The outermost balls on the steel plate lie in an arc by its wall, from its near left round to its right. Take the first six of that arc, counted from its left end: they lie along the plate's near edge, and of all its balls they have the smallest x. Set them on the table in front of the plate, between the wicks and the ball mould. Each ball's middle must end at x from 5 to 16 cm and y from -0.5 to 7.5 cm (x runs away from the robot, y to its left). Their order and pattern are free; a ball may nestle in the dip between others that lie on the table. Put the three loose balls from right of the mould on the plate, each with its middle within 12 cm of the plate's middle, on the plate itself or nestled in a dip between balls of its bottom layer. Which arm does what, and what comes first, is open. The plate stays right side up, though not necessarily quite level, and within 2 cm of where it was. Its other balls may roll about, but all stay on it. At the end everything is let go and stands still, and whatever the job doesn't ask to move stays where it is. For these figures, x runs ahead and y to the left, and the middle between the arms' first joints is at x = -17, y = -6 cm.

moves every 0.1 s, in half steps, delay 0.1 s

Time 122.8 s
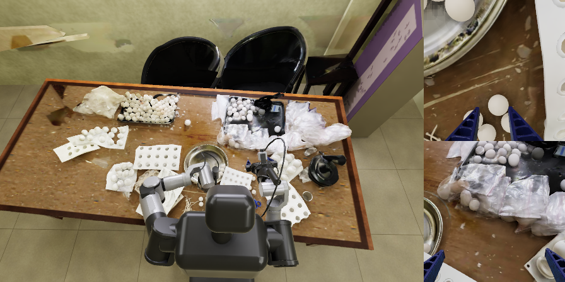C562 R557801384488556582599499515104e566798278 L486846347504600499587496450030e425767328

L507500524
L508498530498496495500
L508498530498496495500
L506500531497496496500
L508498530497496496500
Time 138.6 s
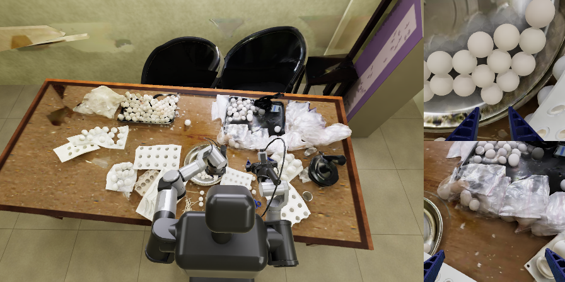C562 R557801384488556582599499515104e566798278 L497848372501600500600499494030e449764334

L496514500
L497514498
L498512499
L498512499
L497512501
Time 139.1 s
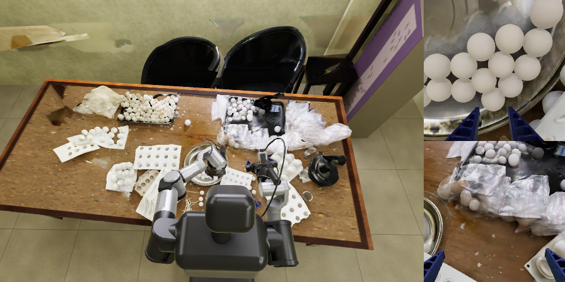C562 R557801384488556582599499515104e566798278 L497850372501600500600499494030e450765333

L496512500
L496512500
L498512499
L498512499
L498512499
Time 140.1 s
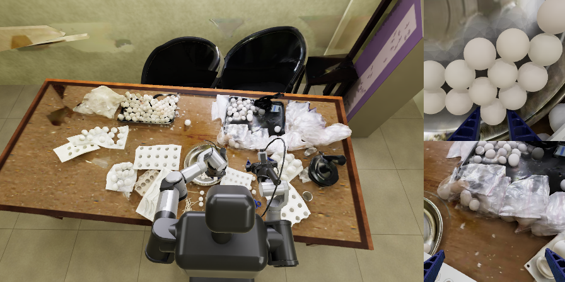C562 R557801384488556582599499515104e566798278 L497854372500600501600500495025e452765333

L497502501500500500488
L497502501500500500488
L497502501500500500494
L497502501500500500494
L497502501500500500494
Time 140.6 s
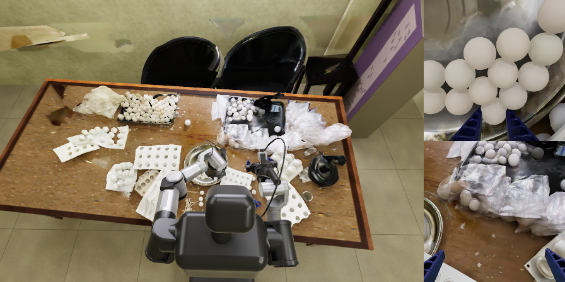C562 R557801384488556582599499515104e566798278 L497854372500600500600500495024e451764333

L496490503500500500504
L494478503
L498468503
L504476505
L500480496500504500500
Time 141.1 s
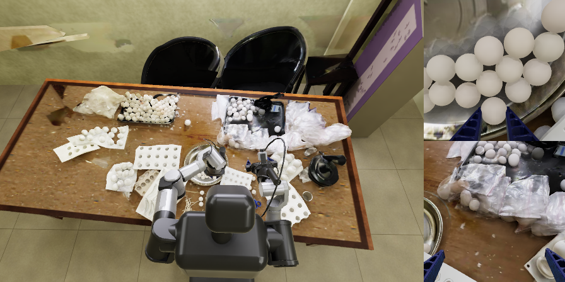C562 R557801384488556582599499515104e566798278 L496851373500600500600500495024e449763334

L493480484500508500500
L492478482501510498500
L491480479500510500500
L492480477498512499500
L497486485498508499500
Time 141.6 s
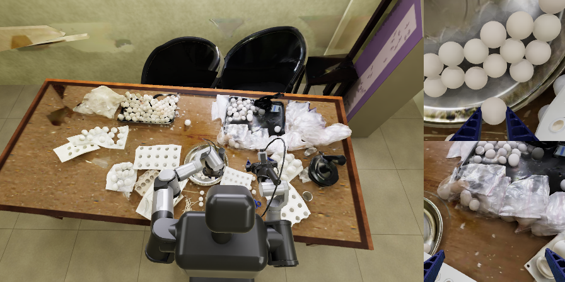C562 R557801384488556582599499515104e566798278 L493846369500600501599500487024e443762334

L495496484500506500500
L494500478500508500500
L488504473500510500500
L489504471500510500500
L491504472500510500500
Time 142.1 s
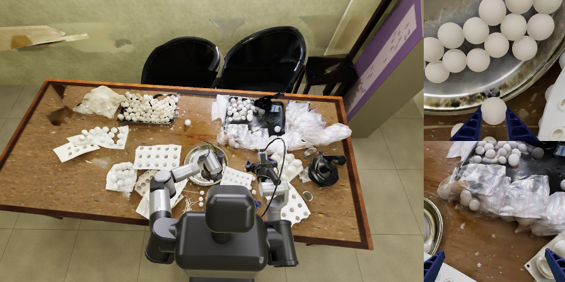C562 R557801384488556582599499515104e566798278 L491846364500600500598500480024e437763334

L491502472500512500500
L493500480500508500500
L493504480500508500500
L491506479500510500500
L491506475500510500500
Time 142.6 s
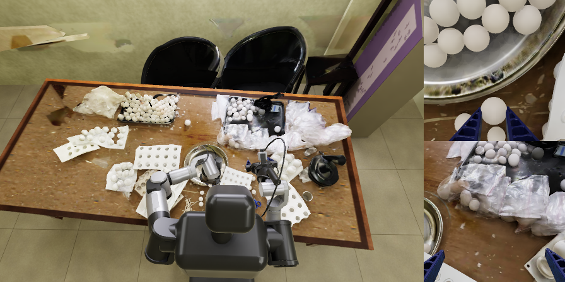C562 R557801384488556582599499515104e566798278 L488847358500600500596500472024e433764332

L494504478500508500500
L495504481500508500500
L494504483500508500500
L495504484500506500500
L496504486500506500500
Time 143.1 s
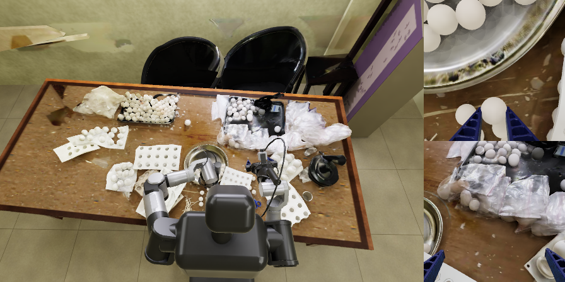C562 R557801384488556582599499515104e566798278 L486849353500600500594500466024e430765331

L497502489
L498506492
L500508496
L500508496501502498500
L501508498
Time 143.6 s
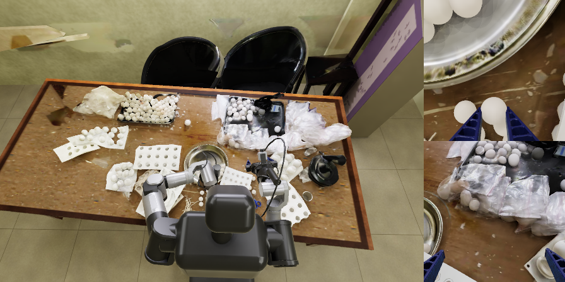C562 R557801384488556582599499515104e566798278 L485850351500600500593500464024e428765330

L499508497
L499508497
L499508497
L499508497
L501508498500502500500
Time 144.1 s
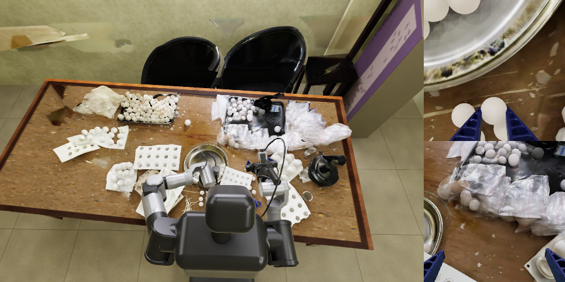C562 R557801384488556582599499515104e566798278 L485852350500600501593500464024e428766329

L502508497
L502508497
L502508497
L501506498
L501504498500502500514
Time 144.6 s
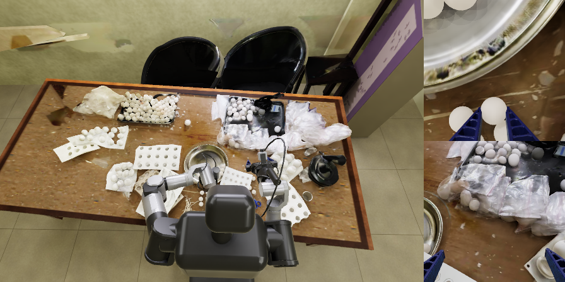C562 R557801384488556582599499515104e566798278 L485855350500600500593500464024e428767329

L502502501500502500506
hold
hold
hold
L503498499
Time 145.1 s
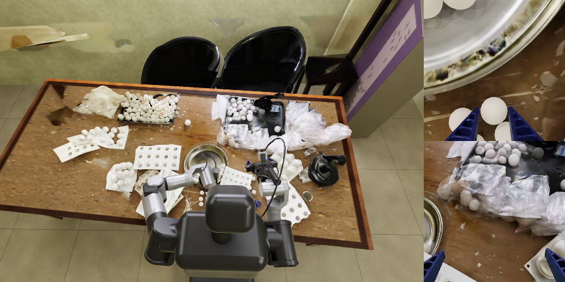C562 R557801384488556582599499515104e568798278 L485855350500600500593500463030e428767329

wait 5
R501506494498496499494 L500486500
R502512488497494498494 L500474500
R506518485495494497488e553492486 L499470502
R504512489497496498488e561488489 L499480502
R504514489496494495488 L493480501504502497500
R499516486495492497488 L489476499507504495500
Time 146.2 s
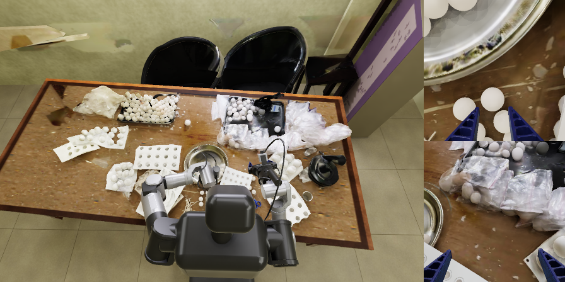C562 R557803381485559580598497521086e576796275 L484849350501600501592500462030e425765329

R503518483495492497488e543488485 L488476498508504493500
R507520483495492497488e548486483 L489476496508504493500
R505520482495490497488 L486476497510504494500
R502514488497494498488 L493482496507504495500
R507514488497496498488 L487486495506504494500
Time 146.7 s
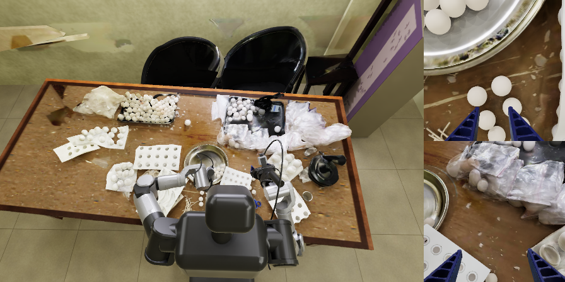C562 R558807377480562576596497528064e583794272 L481843350506599509591498458030e417762327

R504518484495494497488 L479486497508506493500
R507520483493492496488 L472486496508506493500
R505520482495492497488 L479486493508506493500
R507520483495492497488 L478486495510506494500e459496470
R505516487495494497490 L482490495507504495500e468498475
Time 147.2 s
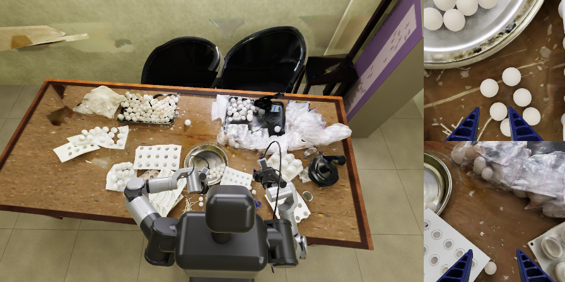C562 R558812373476566571593496535042e586793270 L476839349513598517588497453030e407758322

R507514488495494497495 L481494494506504494500
R504518484495492497500 L475494495508504493500
R508520482495492497500 L470494492508504493500
R505520482495492497500 L472492493508506493500
R507520483495494497500 L473492494510506494500
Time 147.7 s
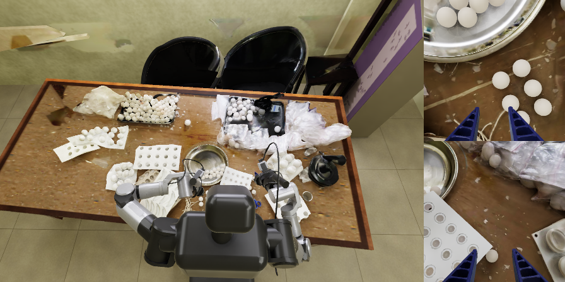C562 R559815369473569567591495542038e589792268 L470837348519595524586495449030e398755314

R503514486496494500500 L478496495507504495500
R505514487495494497500 L477496492506504494500
R506518485495494497500 L475494495508504493500
R504520481495492497500 L472494493510506494500
R505520482495492497500 L472494493507506495500
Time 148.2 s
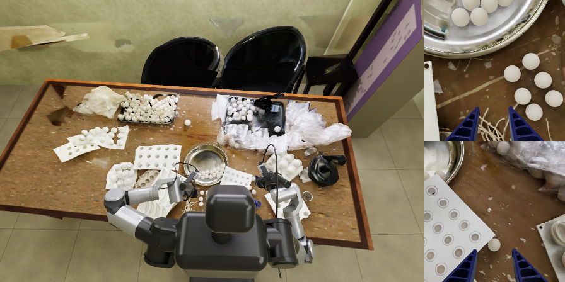C562 R559819366470572562588495548038e591790266 L464835348526592531583495445030e389749306

R505518482495492497500 L470494492507504495500
R505516487495494497500 L477496496507504495500
R505516487495494497500 L477498492507504495500
R504518484495492497500 L473494494508504493500
R504520481494492499500 L470496492508506493500
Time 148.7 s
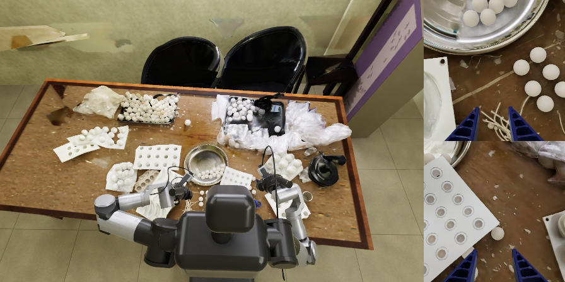C562 R560823362468575557584495554038e593789264 L458833347532587536581495441030e384741297

R504520481494492499500 L471496495508506493500
R505518482495492497500 L470496492507504495500
R505514487495494497500 L473496494506502497500
R505516487495494497500 L476496494506504497500
R504518484495492497500 L473496494508504493500
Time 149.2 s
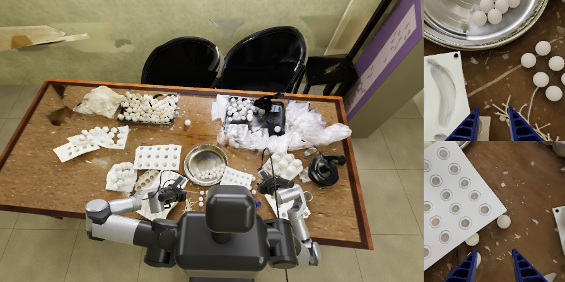C562 R561827358466579551580496560038e595787263 L452831346539582541577495437030e380732290

R504520481495492497500 L466496495508504493500
R504520481495492497500 L465498492507504495500
R504520481494492499500 L468496496509504496500
R503514486497494498500 L473498494506504497500
R503516486495494497500 L473498494505504496500
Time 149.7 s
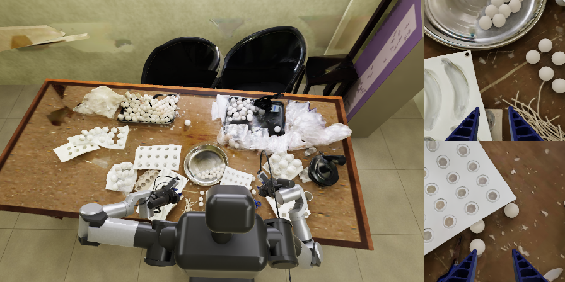C562 R562831354464581546576497565038e597786262 L445829345545576546574497433030e379726284

R503516483495492497500 L472496496507504495500
R502516485495492497500 L469498494507502495500
R503516486497492498500 L472500493505502496500
R503514486496494500500 L475500495505502496500
R503514486494496499500 L477498496506502497500
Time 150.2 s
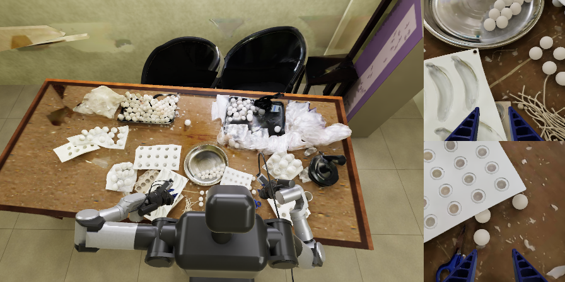C562 R562835351462583540571498571038e598785262 L440827345551571549571497430030e379724278

R502512488497496498500 L478498495505502496500
R501508494498496499500 L484500496
R502508492498496499500 L485500498503500499500
R502508492497496498500 L488498498505502498500
R500508491 L486500497
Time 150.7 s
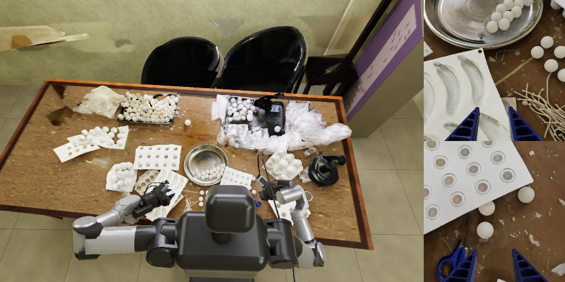C562 R563837349462585537568499573038e599784261 L436826344554567551570498428030e378726272

R500506496498496499500 L486500497503502499500
R500506496 L488500498504502497500
R501506494 L488500498
R501506494498498499500 L488500498501500498500e500498496
R501508494 L488500498504502497500
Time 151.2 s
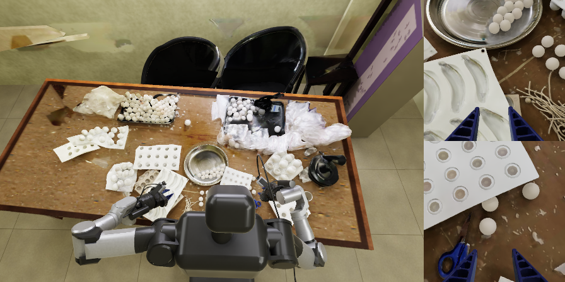C562 R563838347462585535567499574038e600784261 L434826344556564552569499427030e378727269

R501506494497496498500 L486502497
R501506494 L488500498503500499500
R500504496 L489498499503502499500
R500506496498498499500 L488500498501502498500
R501508494498496499500 L488500498504502497500
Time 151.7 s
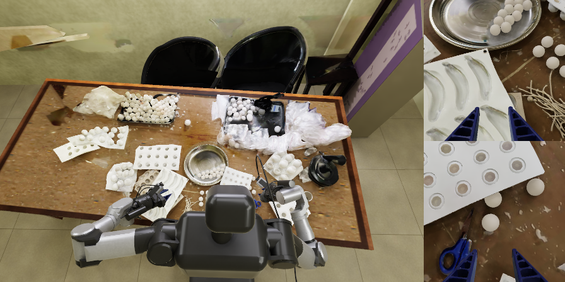C562 R563839346462586533565500576038e600784261 L431825343558562552567499426030e378728267

R502506497 L490502497
L494502499
hold
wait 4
R491514504
R483526509
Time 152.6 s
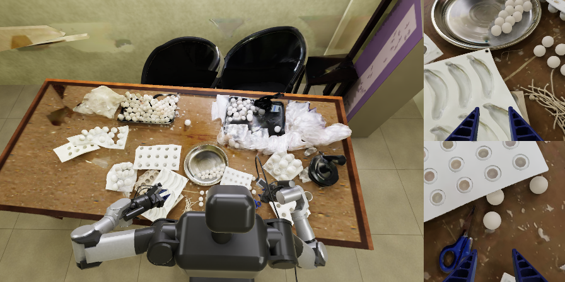C562 R563841346462587532564500577038e599784262 L430825343559561553567500426030e378729266

R477534512
R479536513
R486524508
R488518509
R489520512
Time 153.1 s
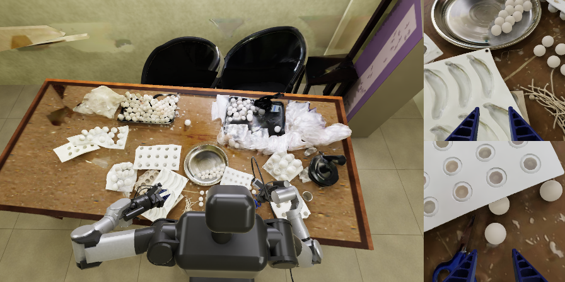C562 R559849348462587532564500577038e596787264 L430825343559561553567500426030e378729266

R488520509
R491516509
R493512508
R493510508
R494510506
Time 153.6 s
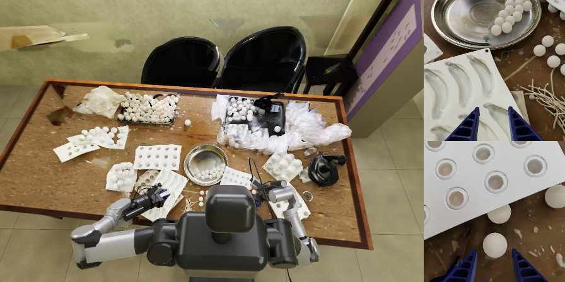C562 R557853350462587532564500577038e594788265 L430825343559561553567500426030e378729266

R494508506
R494508506
R494508506
R495504504500500500494
R498500503500500500494
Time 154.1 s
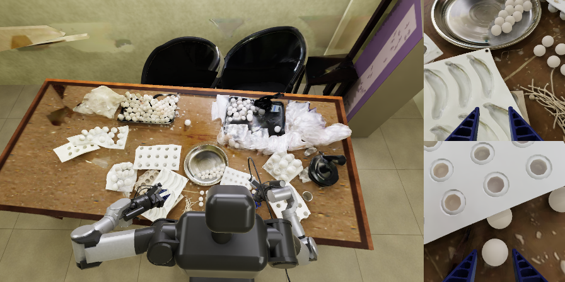C562 R556855351462587532564500577035e593789266 L430825343559561553567500426030e378729266

R498500503500500500488
R499500502500500500488
R499498502500500500488
R499498502500500500488
R499498502500500500494
